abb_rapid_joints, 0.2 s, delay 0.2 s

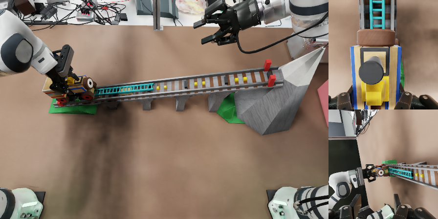R joints 58 -9 -30 -124 63 131 -1, 482 -131 415, 6 84 -55, -15 -53 -83, 58. L joints -2 2 -13 -140 -22 143 94, 463 367 135, -2 -24 -97, -100 3 1, 64. Camera -1 -5 847, 45 -3 -89, 0 -100 3
T_ROB_R: MoveAbsJ [57.6,-8.7,-29.8,-123.7,62.8,131.4,-1.0], vmax, fine, tool0;
T_ROB_R: g_MoveTo 57.7;
T_ROB_L: MoveAbsJ [-1.9,1.6,-13.5,-140.4,-21.5,142.9,93.7], vmax, fine, tool0;
T_ROB_L: g_MoveTo 63.8;

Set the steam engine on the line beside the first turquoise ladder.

T_ROB_R: g_MoveTo 57.6;
T_ROB_L: MoveAbsJ [-2.0,3.0,-13.9,-140.7,-21.9,145.2,94.0], vmax, fine, tool0;
T_ROB_L: g_MoveTo 23.6;
